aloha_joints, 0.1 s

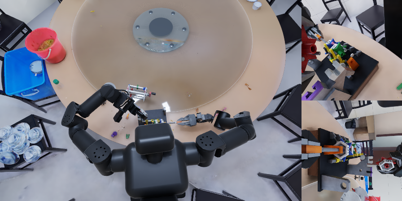R joints -60 -70 129 -86 -44 -59 32, 219 -210 113, -1 96 -26, 100 1 0, 14. L joints -65 46 -64 -109 -50 -80 -24, 267 48 244, -29 -58 -76, 70 42 -58, 83. Camera 10 4 1258, 33 -1 -94, -9 -100 -2
[-1.126, 0.805, -1.109, -1.902, -0.865, -1.390, -0.415, 0.78, -1.047, -1.219, 2.245, -1.498, -0.777, -1.037, 0.567, 0.13]

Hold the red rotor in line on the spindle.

[-1.189, 0.749, -1.172, -1.970, -0.862, -1.401, -0.519, 0.40, -1.047, -1.219, 2.245, -1.498, -0.777, -1.037, 0.567, 0.00]
